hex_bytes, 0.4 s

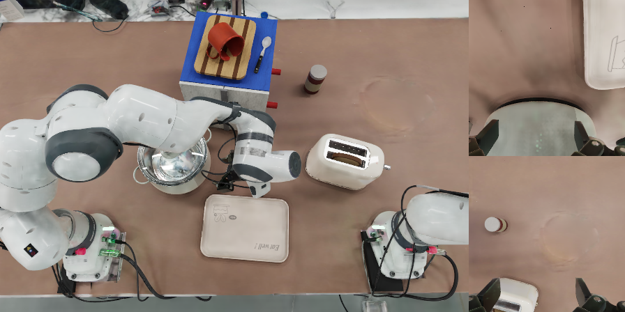R 570 501 599, 2 100 7, 100 -2 -2, 85. L -61 952 292, -62 76 18, -29 0 -96, 85. Camera 1036, 0 94 35, 100 0 0

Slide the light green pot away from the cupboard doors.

8008008008008008000007FC800801800800800000
